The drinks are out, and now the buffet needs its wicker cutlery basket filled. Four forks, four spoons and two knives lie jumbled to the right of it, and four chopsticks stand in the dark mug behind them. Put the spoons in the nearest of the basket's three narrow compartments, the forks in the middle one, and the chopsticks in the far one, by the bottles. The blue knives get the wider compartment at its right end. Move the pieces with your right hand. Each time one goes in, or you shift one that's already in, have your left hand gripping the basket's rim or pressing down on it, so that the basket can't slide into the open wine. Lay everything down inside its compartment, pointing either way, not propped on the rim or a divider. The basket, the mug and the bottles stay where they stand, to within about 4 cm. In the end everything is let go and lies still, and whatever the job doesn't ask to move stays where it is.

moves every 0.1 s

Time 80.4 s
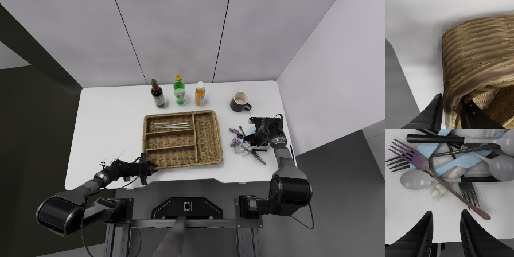C570 R577724311501600495600499501025 L457739286551585516491487599017

R505500497503475500500
R505500497503475500500
R505500497502475500500
R505500497502475500500
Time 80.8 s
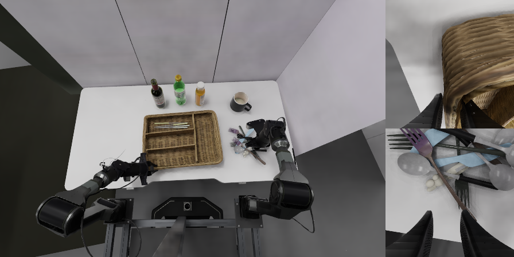C570 R578724308501600496597500526025 L457739286551585516491487599017

R505500496502474500500
R505500496502474500500
R505500497502475500500
R505500497502476500500
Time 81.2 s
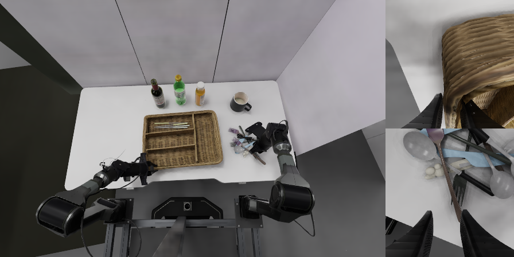C570 R580724306501600497583501555025 L457739286551585516491487599017

R504500499502483500500
R504500499503483500500
R504500499503482500500
R503500500502484500500
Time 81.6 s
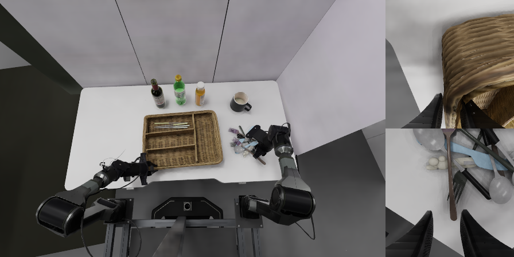C570 R582724304500600497571502571025 L457739286551585516491487599017

R502500502502491500500
R501500504502496500500
R500501504
R500500504
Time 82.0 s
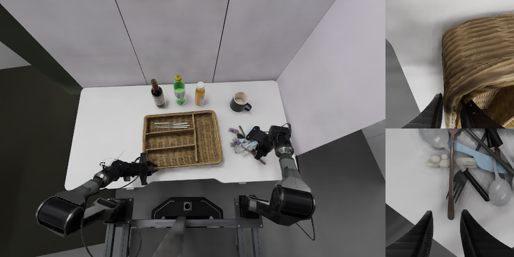C570 R582724303500600498566502575025 L457739286551585516491487599017

R500500504
R500500504
R500500503
hold
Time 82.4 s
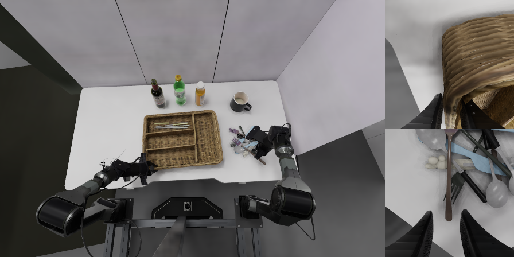C570 R582724304501600499566500575025 L457739286551585516491487599017

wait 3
R499503501
R499507501
R499515501
R499523500
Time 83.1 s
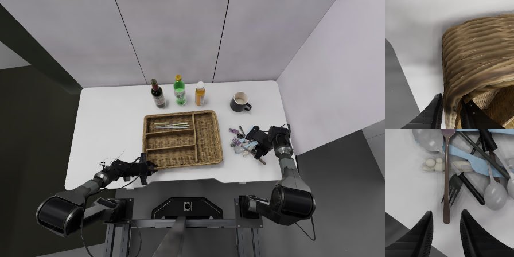C570 R582726305501600500566499575025 L457739286551585516491487599017

R499531500499501501500
R498536501
R499536501
R499532501
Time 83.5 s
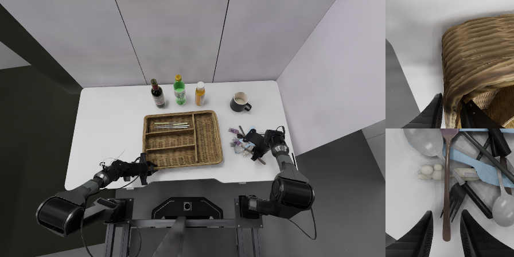C570 R582736305500600500566500575025 L457739286551585516491487599017

R499527501500501500500
R499518500
R500515499
R500514498
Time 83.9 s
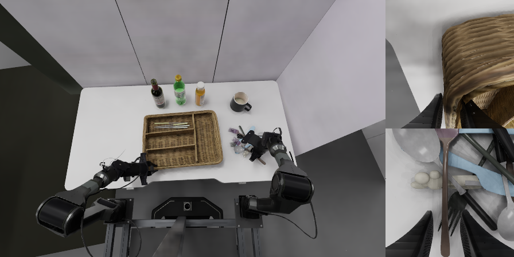C570 R582742306500600502566499575025 L457739286551585516491487599017

R500515498
R500514498
R500513498
R500512497
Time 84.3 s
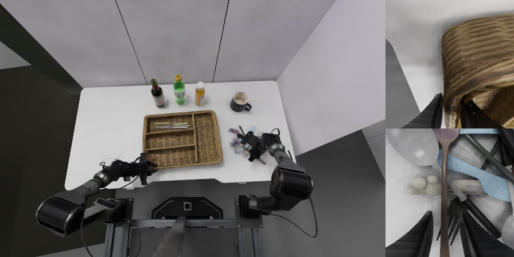C570 R581745306500600502566499575025 L457739286551585516491487599017

R500512497
R500510497
R500508497
R500505497
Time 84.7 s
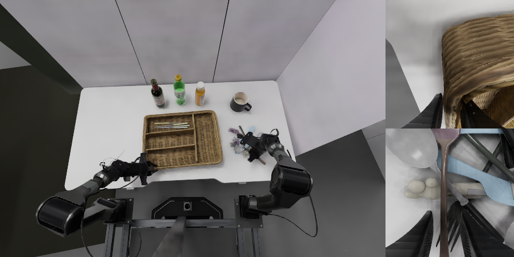C570 R581747306500600502566499575025 L457739286551585516491487599017

R500504496
R500504496
R500504496
R500503497
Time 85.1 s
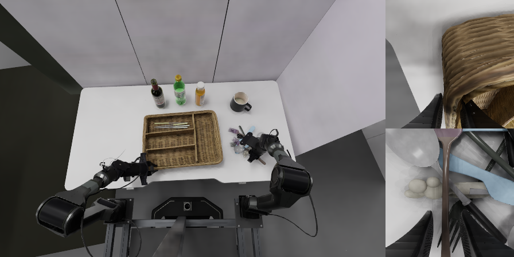C570 R581748306500600501566499575025 L457739286551585516491487599017

R500502499
hold
hold
hold
hold
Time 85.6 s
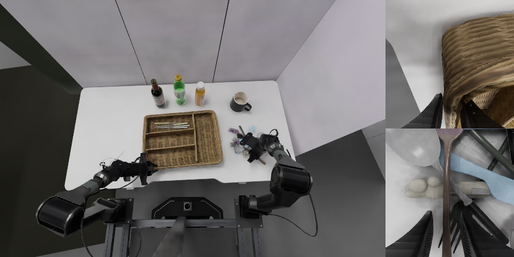C570 R582748305500600500566500575025 L457739286551585516491487599017

R500500500500500500474
R500500500500500500474
R500499500500500500489
R500500500500500500493
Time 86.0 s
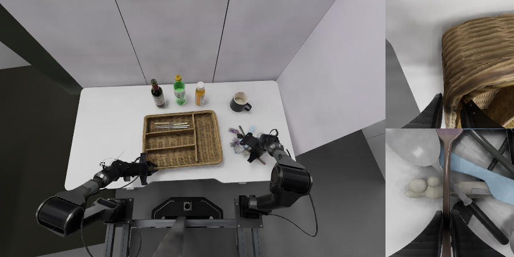C570 R582748305500600500566500575007 L457739286551585516491487599017

R500500500500500500493
R500499500500500500493
R500496500
R500493500
R500485500
R500476500
R500467502
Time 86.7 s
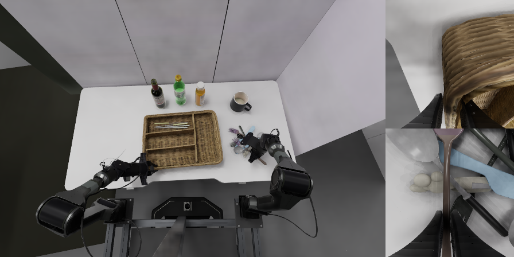C570 R582745305500600499567500575007 L457739286551585516491487599017

R500461503
R499458502
R499457502
R499457501
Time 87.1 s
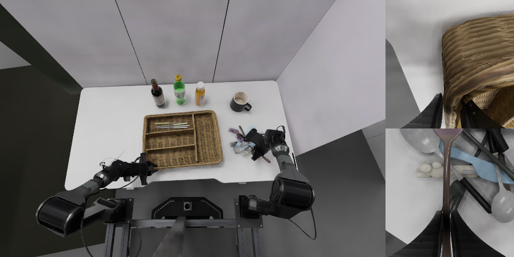C570 R583733305501600500567499574007 L457739286551585516491487599017

R498457501
R498470500
R497482501
R497491501
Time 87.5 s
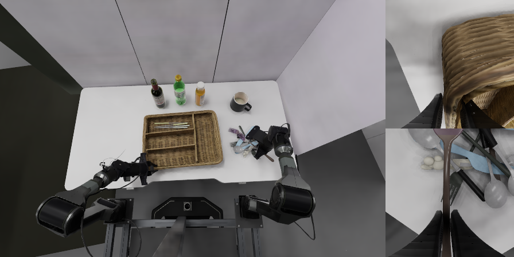C570 R583725305502600499567500574007 L457739286551585516491487599017

R497493502
R497493503
R497493503
R497494502
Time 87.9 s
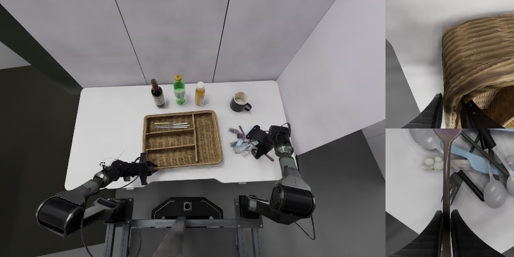C570 R583724305501600500567500574007 L457739286551585516491487599017

R498496501
R498498501
hold
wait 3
R496500501
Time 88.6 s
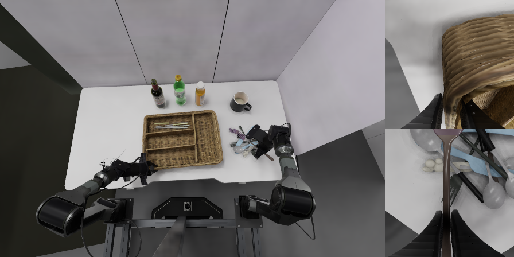C570 R582724305501600500567499575007 L457739286551585516491487599017

R491500502501498500493
R481501504501496500493
R473501506501495500493
R465502508501494501493
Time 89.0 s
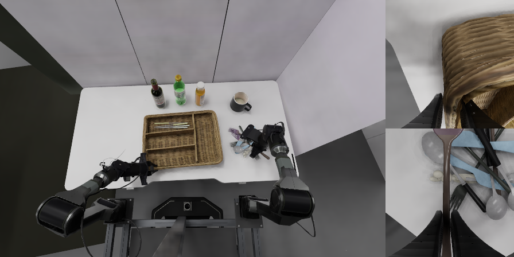C570 R575723307501600501562499579007 L457739286551585516491487599017

R461502509502493501493
R459503510502492501493
R458503511502492501493
R458504513502493501493
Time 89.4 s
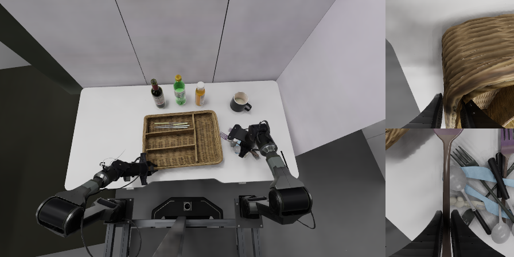C570 R561723309500600502553498585007 L457739286551585516491487599017

R458504513503493501493
R458504513503493501493
R457504513503492501493
R457505513502492501493
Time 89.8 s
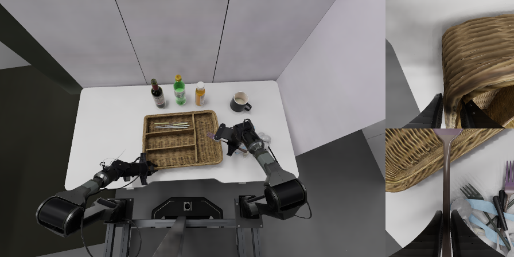C570 R547723312499600505543496590007 L457739286551585516491487599017

R457505513502492500493
R457505513502492500493
R457504513503492501493
R458504513503492500493
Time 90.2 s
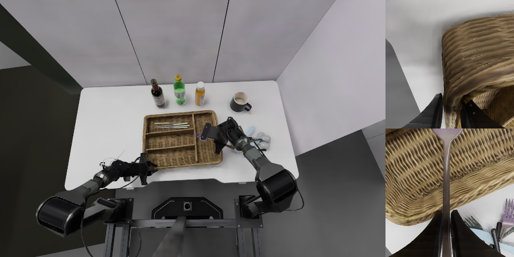C570 R534724314498600506535495594007 L457739286551585516491487599017

R458504513503492500493
R458505513503492500493
R459505513503492500493
R459505512503492499493
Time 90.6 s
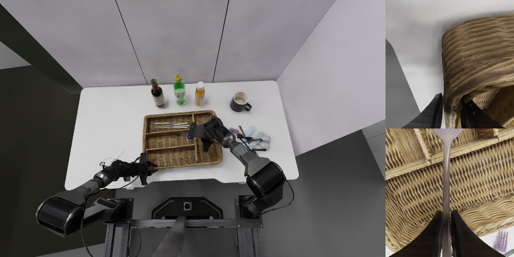C570 R517724318495600508524493597007 L457739286551585516491487599017

R460505512503492499493
R460505512502491499493
R461505512502491498493
R461505511502491498493
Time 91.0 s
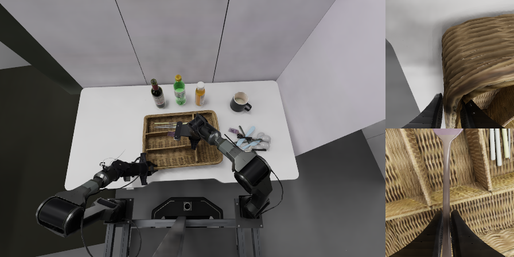C570 R502725321493599511514490599007 L457739286551585516491487599017

R461505510503491498493
R461505511503491498493
R462505511503491498493
R465509511502491497493
